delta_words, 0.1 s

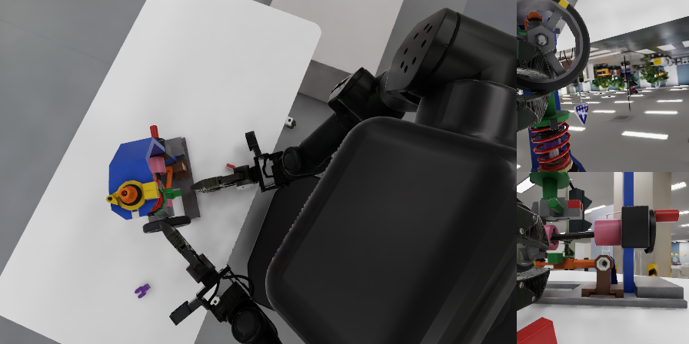R -179 898 113, -97 0 -22, 0 100 0, 25. L -235 808 11, -67 -7 74, 14 -99 4, 16. Camera 958, 0 98 18, 100 0 0

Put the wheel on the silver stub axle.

R right 0 open 1 L left 1 away 6 tipaway 0 close 16
